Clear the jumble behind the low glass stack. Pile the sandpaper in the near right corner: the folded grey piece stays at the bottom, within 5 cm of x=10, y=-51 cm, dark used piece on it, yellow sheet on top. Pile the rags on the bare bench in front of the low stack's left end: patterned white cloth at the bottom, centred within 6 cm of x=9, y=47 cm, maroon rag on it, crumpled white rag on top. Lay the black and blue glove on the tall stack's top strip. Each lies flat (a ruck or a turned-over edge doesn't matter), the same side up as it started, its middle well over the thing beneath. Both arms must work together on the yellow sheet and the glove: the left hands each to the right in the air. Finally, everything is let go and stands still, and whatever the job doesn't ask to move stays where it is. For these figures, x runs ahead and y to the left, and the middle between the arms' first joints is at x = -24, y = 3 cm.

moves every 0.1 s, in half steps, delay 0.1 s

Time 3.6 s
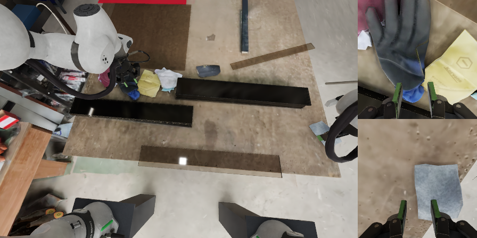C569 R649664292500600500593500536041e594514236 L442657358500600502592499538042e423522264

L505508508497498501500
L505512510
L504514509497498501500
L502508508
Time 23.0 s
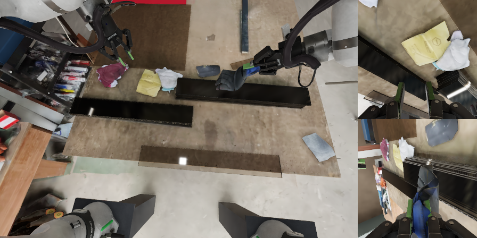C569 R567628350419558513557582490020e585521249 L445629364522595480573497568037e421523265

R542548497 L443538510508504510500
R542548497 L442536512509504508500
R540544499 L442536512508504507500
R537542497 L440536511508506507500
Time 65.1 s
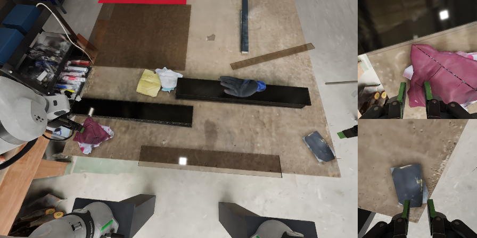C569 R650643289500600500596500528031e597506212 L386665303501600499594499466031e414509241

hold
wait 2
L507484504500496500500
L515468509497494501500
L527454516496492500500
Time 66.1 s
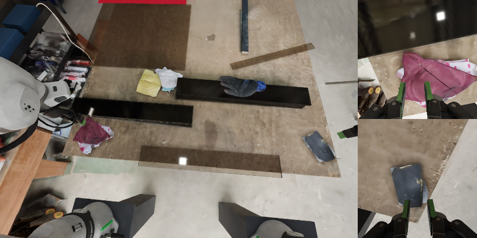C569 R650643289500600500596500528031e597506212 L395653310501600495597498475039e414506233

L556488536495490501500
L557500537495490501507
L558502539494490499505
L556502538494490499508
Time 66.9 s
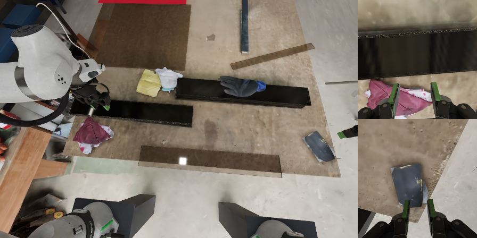C569 R650643289500600500596500528031e597506212 L419651325501599488599497489055e422510242

L558500539494490499505
L556502538494490499508
L558502539495492501500
L561502539496492500507
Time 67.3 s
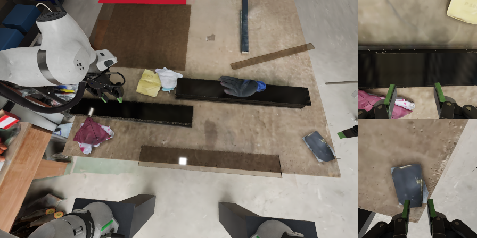C569 R650643289500600500596500528031e597506212 L431651333503599485600497496064e426513249

L558502539495490501500
L556502538493490500508
L558502539493490500505
L560500540496490500508
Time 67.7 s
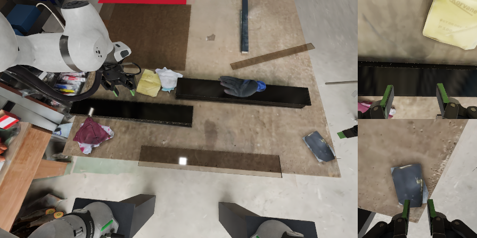C569 R650643289500600500596500528031e597506212 L443652341504598481600497503072e431517256

L558500539496490500505
L559502538496490500507
L559502538493490500500
L559502538493492500507
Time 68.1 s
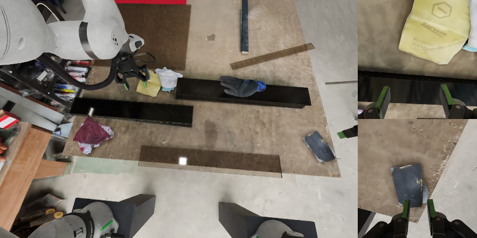C569 R650643289500600500596500528031e597506212 L455652348505598479599497510080e435523262

L560500540496492500505
L558500539496490500508
L559502538493490500500
L558502539493490500506
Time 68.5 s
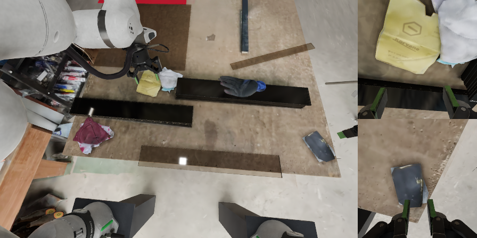C569 R650643289500600500596500528031e597506212 L466651355506597476599497516087e439529268

L560504540496490500500
L554510535496492500500
L547512531495494501500
L533512522496494500500
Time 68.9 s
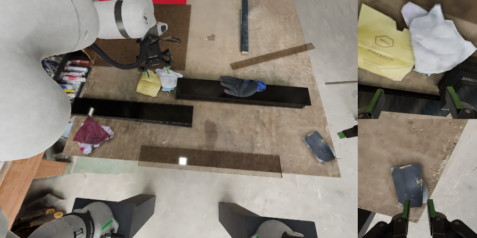C569 R650643289500600500596500528031e597506212 L478653363508596473597499523091e443539275

L526512518497494501500
L521512512
L522514511497498501500
L518514509
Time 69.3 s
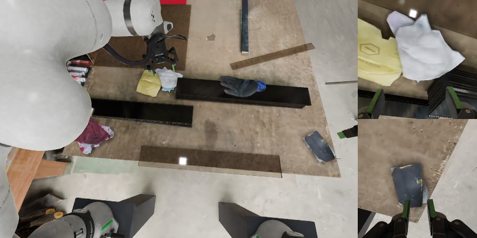C569 R650643289500600500596500528031e597506212 L482655366509595472597499526091e445545278

L510506506
L509506505498498499500
L510508503
L513514505498496499500
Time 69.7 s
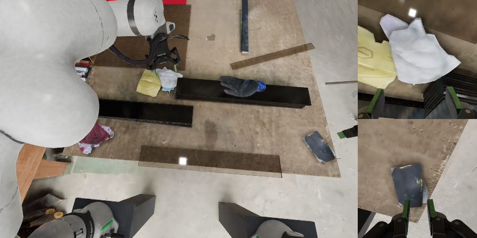C569 R650643289500600500596500528031e597506212 L484656367509595471596499527091e446548280

L513514505
L510510503
L505504503
L504502500
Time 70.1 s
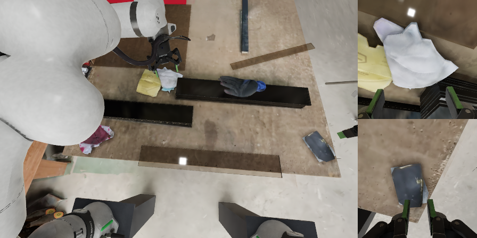C569 R650643289500600500596500528031e597506212 L485659368510595471596499528091e446551281

hold
L503502499
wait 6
L502510497
L501522494
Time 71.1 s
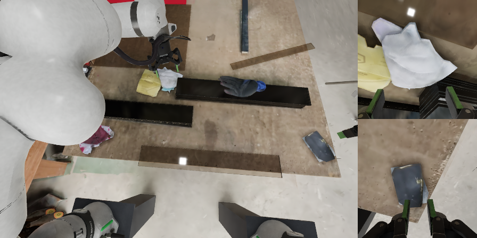C569 R650643289500600500596500528031e597506212 L486659368510595470596499528091e447551281

L502530497
L500528500
L500524500
L502524501
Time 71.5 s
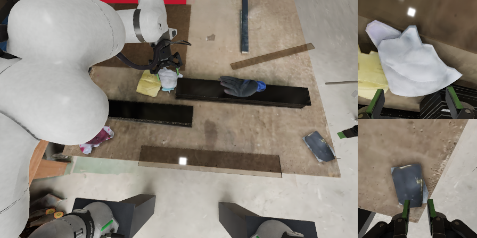C569 R650643289500600500596500528031e597506212 L486665368510595470596499529091e447553282

L502526501
L501526503
L499522502
L499520502
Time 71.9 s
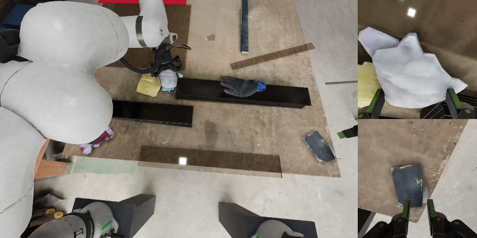C569 R650643289500600500596500528031e597506212 L486669367509595470596499529091e448556283

L501510503500502500460
L501504503500502500460
L501502503500502500460
L503510499501500498460
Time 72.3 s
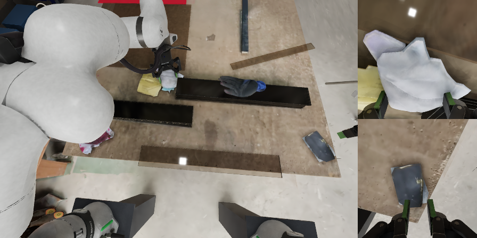C569 R650643289500600500596500528031e597506212 L485669368509595470596500528069e448556283

L505494499501500498460
L502474497500500500460
L501442498500500500460
L497420498502500501460
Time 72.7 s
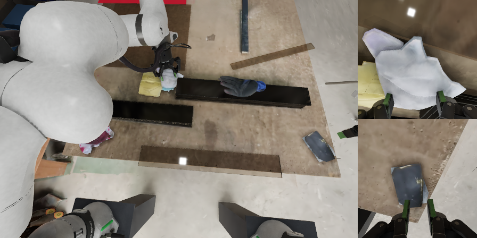C569 R650643289500600500596500528031e597506212 L487664368510595470596499528062e447554282

L495430497
L496448495
L498478499
L497494501
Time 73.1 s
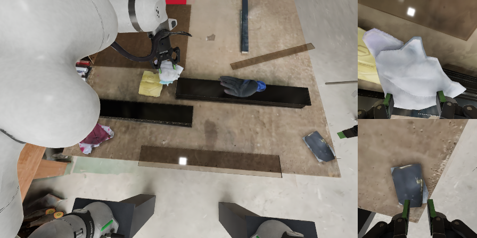C569 R650643289500600500596500528031e597506212 L486653368510595471596499528062e446548280

L498504499
hold
hold
hold
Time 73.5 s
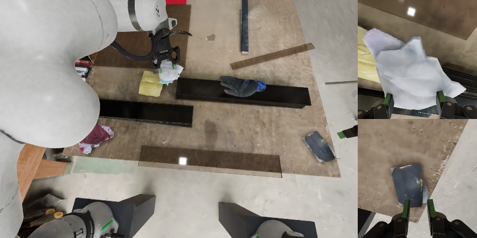C569 R650643289500600500596500528031e597506212 L486653368509595471596499528061e446547279

hold
L487500490
L476500481
L463500468
L457500463
L451502457
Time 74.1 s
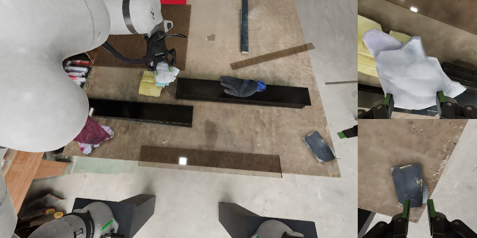C569 R650643289500600500596500528031e597506212 L479653362509595470596500528061e444541276

L450502456
L451502454
L451502454
L450502456
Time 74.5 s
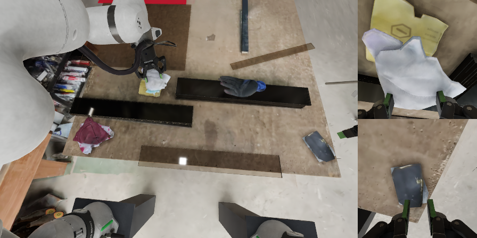C569 R650643289500600500596500528031e597506212 L469653353509595470596500528061e440532270

L450502456
L450502456
L450500456
L450500456
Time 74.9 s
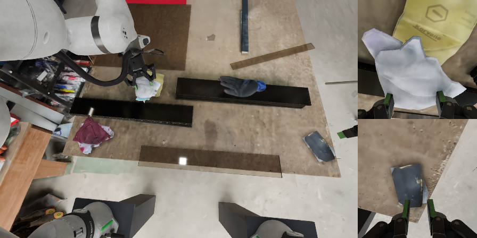C569 R650643289500600500596500528031e597506212 L458653344509595470596500528061e436525264

L450500456
L450502456
L450502456
L450502456
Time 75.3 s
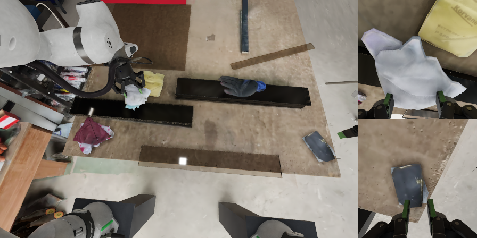C569 R650643289500600500596500528031e597506212 L447653335509595470596500528061e432519258

L451500457
L451500457
L450500456
L450502456
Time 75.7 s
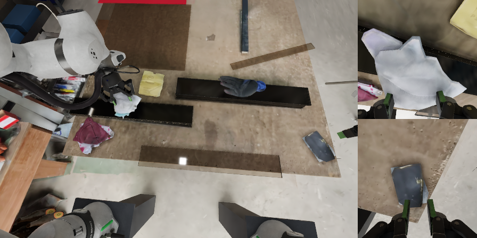C569 R650643289500600500596500528031e597506212 L437653326509595470596499528061e428515253

L449502457
L450502458
L450500456
L450500456
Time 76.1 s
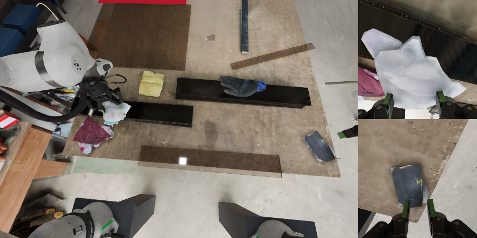C569 R650643289500600500596500528031e597506212 L426654316509595470596499528061e424512247

L450500456
L449502457
L450502458
L452506460
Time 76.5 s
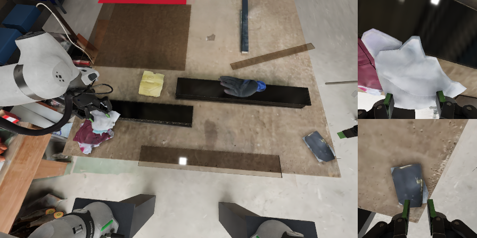C569 R650643289500600500596500528031e597506212 L415654307509595470596499528061e420509241

L455510462
L461520467
L468524476
L480520486
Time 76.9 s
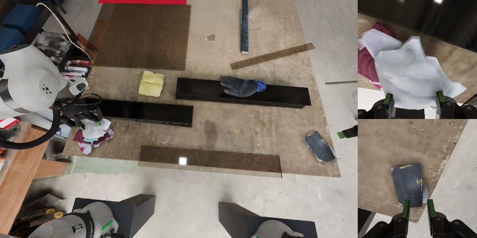C569 R650643289500600500596500528031e597506212 L407657300509595471596499528061e417508239

L486518492
L488518493
L487520490
L488516493
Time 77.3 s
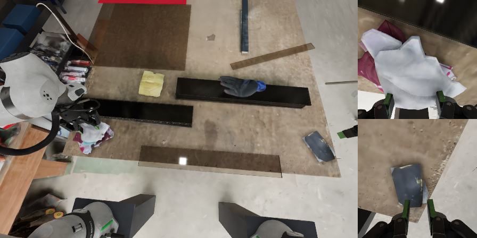C569 R650643289500600500596500528031e597506212 L404661298509595470596500528061e417509241

L495508497
L494508499
L493512496
L491514495
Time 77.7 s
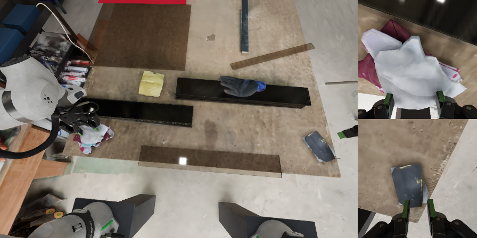C569 R650643289500600500596500528031e597506212 L403663297509595471596500528061e417509242

L493512496
L497506498500500500531
L498502499500500500531
L500500500500500500531
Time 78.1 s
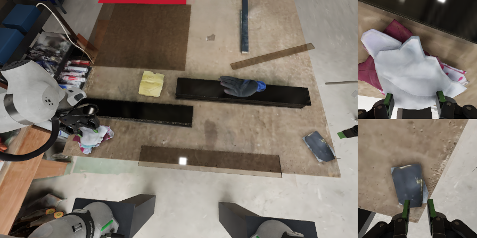C569 R650643289500600500596500528031e597506212 L402664296509595471596500528069e417510243

L499500502500500500523
L499500502500500500513
hold
hold
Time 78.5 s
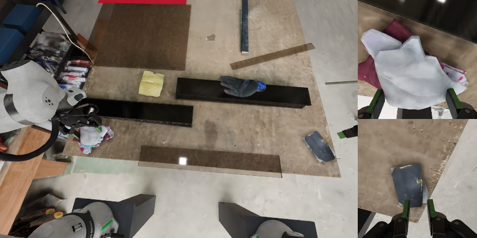C569 R650643289500600500596500528031e597506212 L402664296509595471596500528091e417510243

hold
R488498504496506502500 L507486509500494500500
R474494508494510506500 L513470513502488501500
R459488517490512508505 L524456522503482502494
R454488522489516510505 L532456524504480505494
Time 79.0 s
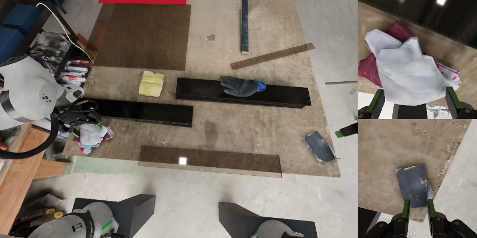C569 R645642290496600496597504522032e596506213 L404659299511596473593500536090e417509240

R445486525487520511506 L537464532503478507490
R440486527486520512500 L543470537505476508495
R435482526486520512500 L547482542504476505490
R438482526486522512500 L550492542505478503495
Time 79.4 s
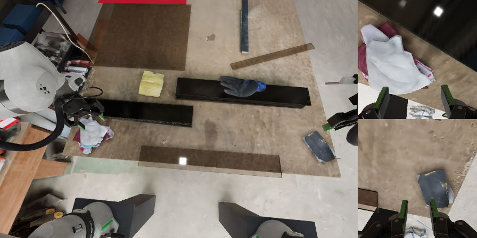C569 R633639295487598487599514506038e593506218 L413653307510597478586503552079e418507237

R438484526486522512500 L549500546504478505490
R439484528485520514500 L548502548504478505495
R439484528486520512506 L550500549504478505489
R439482528486522512506 L548502548504478505493
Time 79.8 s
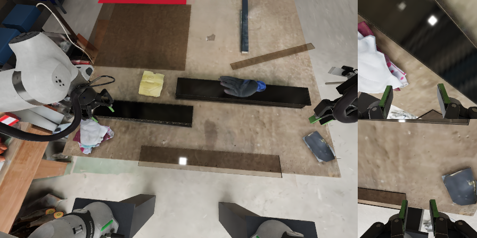C569 R620636300476595479597522489039e590508223 L423653316510598483576503565069e421508240

R436482525486522512507 L549502546506478506489
R438482526485520514500 L551502547504478505494
R439484528486520512505 L549500546504478505490
R438484530486522512500 L548500548504478505495
